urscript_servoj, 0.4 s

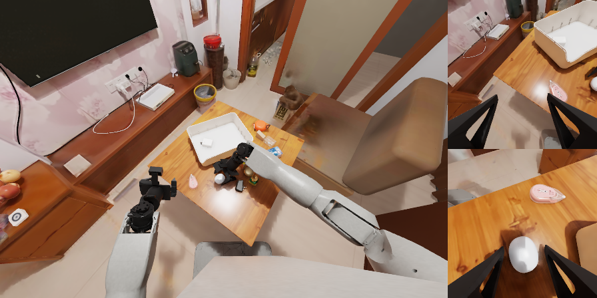R joints -29 -22 55 81 10 -6 75, 457 81 22, -34 58 -74, 87 50 0, 72. L joints -34 12 9 -131 5 45 2, 402 322 137, 79 8 -60, -2 -99 -15, 89. Torso joints -345. Base. Head 0 57. Camera 160 62 753, 55 0 -84, -1 -100 0
servoj([-0.5140, -0.3846, 0.9669, 1.4113, 0.1760, -0.0993, 1.3103]) # right
rq_move(52) # right
servoj([-0.5848, 0.2084, 0.1637, -2.2794, 0.0885, 0.7920, 0.0363]) # left
rq_move(3) # left
set_torso([-0.345])
set_base([0.000, 0.000, 0.0000])
set_head([0.0000, 0.9938])

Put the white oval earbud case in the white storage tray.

servoj([-0.5093, -0.3846, 0.9669, 1.4113, 0.1778, -0.0993, 1.3075]) # right
rq_move(109) # right
set_base([0.000, 0.000, 0.0003])
